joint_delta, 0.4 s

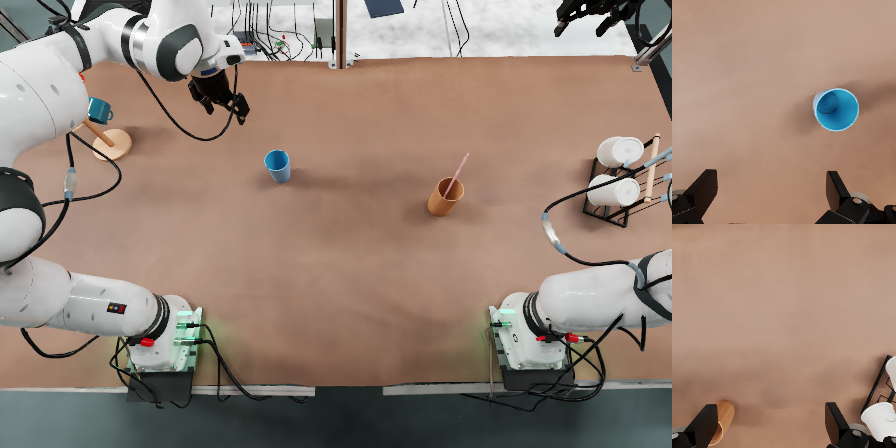R joints -1 0 0 -91 1 95 0, 575 -529 470, 8 0 -100, -2 -100 0, 89. L joints -10 0 -15 -116 1 113 -3, 497 312 294, -3 3 -100, -37 -93 -1, 89. Camera -94 15 1038, 36 1 -93, -1 -100 -1

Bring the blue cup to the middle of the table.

R500500500500500500500501 L476545477480510572515500
